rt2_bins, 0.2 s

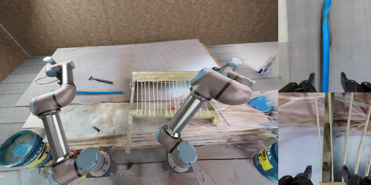R 613 -735 224, 26 -2 -97, 6 100 0, 65. L 747 752 173, 1 1 -100, 100 -6 0, 57. Camera -126 -23 1049, 63 0 -78, -4 -100 -3

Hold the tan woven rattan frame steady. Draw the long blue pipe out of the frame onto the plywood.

1 128 128 128 128 128 128 63 128 128 128 128 128 128 88
